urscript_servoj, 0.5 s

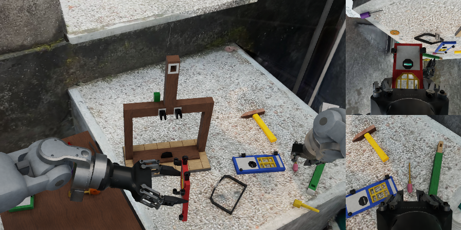R joints -127 -41 69 74 151 -36 36, 647 -467 54, 41 -15 -90, -35 -94 -1, 30. L joints 151 45 -99 -94 97 2 -37, 480 -100 175, 0 -95 -31, 100 0 0, 70. Camera 2 3 869, 71 -10 -69, -7 -100 7
servoj([-2.2152, -0.7146, 1.2031, 1.2960, 2.6377, -0.6274, 0.6242]) # right
rq_move(181) # right
servoj([2.6330, 0.7861, -1.7261, -1.6478, 1.6918, 0.0415, -0.6451]) # left
rq_move(80) # left

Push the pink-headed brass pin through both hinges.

servoj([-2.2997, -0.7474, 1.2025, 1.2381, 2.6097, -0.5806, 0.5682]) # right
rq_move(179) # right
rq_move(184) # left
